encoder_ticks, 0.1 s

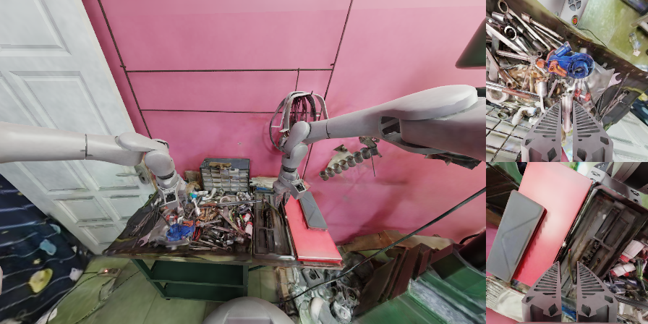R joints 56 -30 -126 -78 -40 58 29, 549 -166 99, 9 0 -100, -41 91 -4, 39. L joints -72 67 141 -113 22 -16 -59, 508 337 128, 23 12 -97, -43 90 1, 25. Base. Camera 46 24 649, 86 1 -50, 1 -100 0
2685,1705,613,1156,1597,2707,2381,39,1225,2816,3657,765,2294,1866,1371,25,0,0,2048

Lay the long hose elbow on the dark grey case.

2685,1705,613,1156,1597,2707,2381,40,1208,2821,3657,761,2283,1856,1356,12,0,0,2048
